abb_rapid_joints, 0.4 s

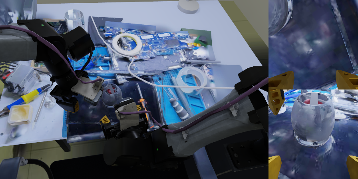R joints 86 123 61 10 61 48, 176 -57 32, 90 22 -38, 25 -97 3, 79. L joints -55 134 111 -63 15 65, 232 60 41, -17 -21 -96, -85 52 4, 48. Camera -77 -12 572, 52 -16 -84, -17 -98 9
T_ROB_R: MoveAbsJ [86.0,123.2,60.7,9.6,61.2,47.8], vmax, fine, tool0;
T_ROB_R: g_MoveTo 79.1;
T_ROB_L: MoveAbsJ [-55.2,133.7,110.6,-62.7,15.3,65.3], vmax, fine, tool0;
T_ROB_L: g_MoveTo 48.0;

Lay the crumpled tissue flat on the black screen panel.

T_ROB_R: g_MoveTo 80.1;
T_ROB_L: MoveAbsJ [-49.8,122.3,104.3,-67.3,11.7,66.1], vmax, fine, tool0;
T_ROB_L: g_MoveTo 70.2;
